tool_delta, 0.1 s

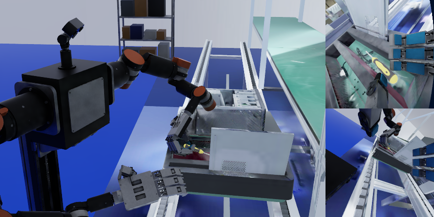R -50 712 1169, 2 62 78, -96 -20 19, 123, tips -101 -39 148, -152 -185 136, -124 -203 134, -94 -219 132. L 130 803 1618, 73 68 -4, -32 29 -90, 14, tips -100 70 133, -89 99 125, -59 108 117, -32 119 107. Base. Head 26 43. Camera 935, 0 34 94, 100 0 0

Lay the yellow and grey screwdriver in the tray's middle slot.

R500500500500500500502t500499500i501501500m500500500r500501500 L500501501498497501499t500500500i500500500 B500500500 E499499
